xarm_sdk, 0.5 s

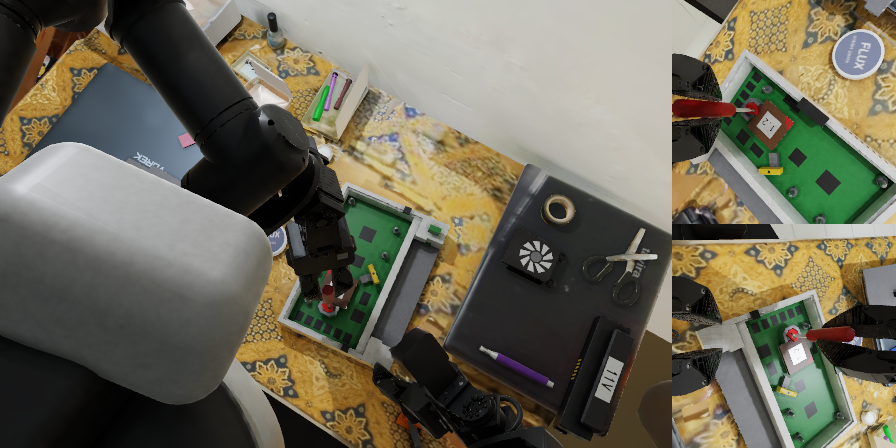R 232 -159 74, 10 56 -82, 98 -17 0, 23. L 255 -32 102, -17 -20 -97, 76 -65 0, 16. Camera 110 -155 977, 26 19 -95, 60 -80 0
right.set_servo_cartesian([232.1, -159.2, 74.3, 179.8, -34.9, 80.2])
right.set_gripper_position(213)
left.set_servo_cartesian([255.2, -32.3, 101.7, 179.8, 15.1, 49.7])
left.set_gripper_position(144)

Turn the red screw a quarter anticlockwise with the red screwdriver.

right.set_servo_cartesian([232.2, -159.5, 74.1, 179.8, -34.9, 80.2])
right.set_gripper_position(220)
left.set_servo_cartesian([253.4, -32.6, 101.5, 180.0, 15.5, 66.0])
left.set_gripper_position(0)
